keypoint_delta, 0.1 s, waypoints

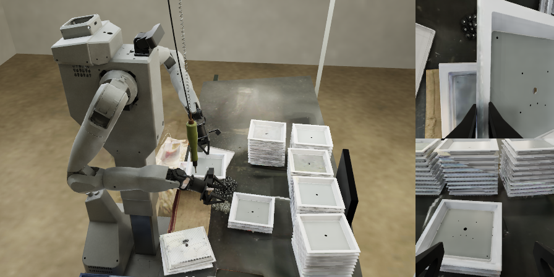R 65 1140 1238, 94 34 -8, -9 1 -100, 89. L -3 1204 1629, 30 85 -44, -7 -44 -90, 12. Camera 1349, 0 56 83, 100 0 0

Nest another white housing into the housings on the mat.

R501498500 L470501515499504506498494485
